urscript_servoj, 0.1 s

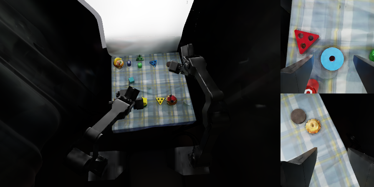R joints 4 118 99 -49 11 25, 483 -246 110, 37 -16 -91, -38 -92 0, 47. L joints -31 95 56 -31 -14 -33, 322 104 54, 41 4 -91, 8 -100 0, 60. Camera 51 33 875, 38 -1 -93, -5 -100 -1
servoj([0.0732, 2.0600, 1.7240, -0.8569, 0.1848, 0.4292]) # right
rq_move(116) # right
servoj([-0.5358, 1.6573, 0.9704, -0.5329, -0.2416, -0.5749]) # left
rq_move(78) # left

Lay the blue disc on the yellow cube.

rq_move(114) # right
servoj([-0.5347, 1.6688, 0.9606, -0.5118, -0.2409, -0.5684]) # left
rq_move(79) # left
